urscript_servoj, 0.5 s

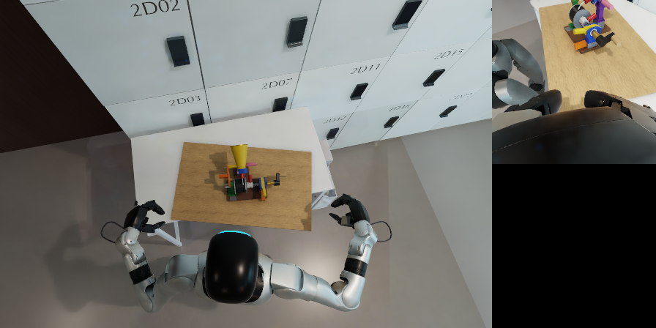R joints 19 -67 -23 2 19 14 32, 239 -315 157, 15 81 -57, 97 -22 -6, 23, tips -27 70 135, -27 99 127, -55 42 57. L joints 29 31 44 -22 8 9 -48, 167 273 134, 18 -82 -54, 97 22 -2, 23, tips 26 66 128, 31 98 126, 56 43 50. Camera -14 -21 1181, 36 2 -93, 8 -100 1
servoj([0.3303, -1.1635, -0.4046, 0.0364, 0.3371, 0.2469, 0.5663]) # right
rq_move(192) # right
set_thumb([-0.027, 0.070, 0.135]) # right
set_index([-0.027, 0.099, 0.127]) # right
set_middle([-0.055, 0.042, 0.057]) # right
servoj([0.5037, 0.5367, 0.7613, -0.3906, 0.1322, 0.1509, -0.8321]) # left
rq_move(194) # left
set_thumb([0.026, 0.066, 0.128]) # left
set_index([0.031, 0.098, 0.126]) # left
set_middle([0.056, 0.043, 0.050]) # left

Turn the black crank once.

servoj([0.3366, -1.1666, -0.4080, 0.0366, 0.3378, 0.2526, 0.5644]) # right
rq_move(174) # right
servoj([0.5543, 0.5244, 0.8401, -0.3308, 0.1001, 0.0199, -0.8348]) # left
rq_move(178) # left
set_thumb([0.026, 0.067, 0.128]) # left
set_index([0.030, 0.098, 0.126]) # left
